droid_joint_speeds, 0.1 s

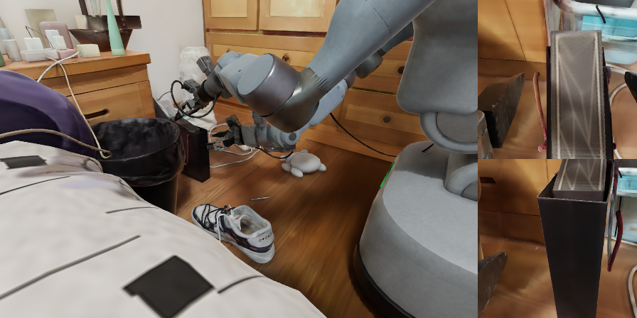R joints -21 83 -68 56 62 24 41, 616 110 183, 92 30 -25, 31 -95 -1, 100. L joints 24 -70 20 -73 -68 27 -48, 714 125 260, 76 6 -65, 9 -100 0, 75. Camera 8 694 580, 54 -69 -49, -79 -62 0

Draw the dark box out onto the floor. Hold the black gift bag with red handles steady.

[0.02, 0.31, 0.10, -0.60, 0.14, 0.03, -0.35, 0.02, -0.19, -0.19, 0.10, 0.64, 0.13, -0.18, 0.38, 0.26]
